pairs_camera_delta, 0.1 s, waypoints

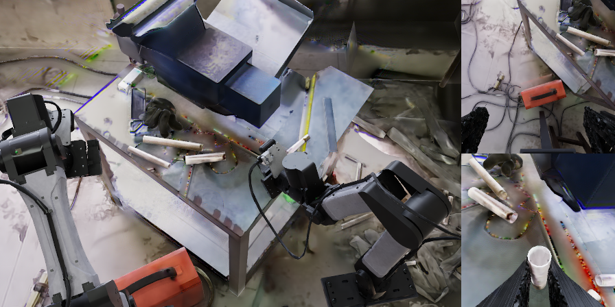R 83 26 1205, -51 -37 78, 76 -62 20, 18. L -316 21 933, -8 8 99, 99 -14 9, 94. Camera 1106, 0 -52 -85

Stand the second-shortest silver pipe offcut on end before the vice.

R: position x=-5 y=-19 z=-22 rotation rx=+4.9 ry=-9.8 rz=+11.9 grip=-18
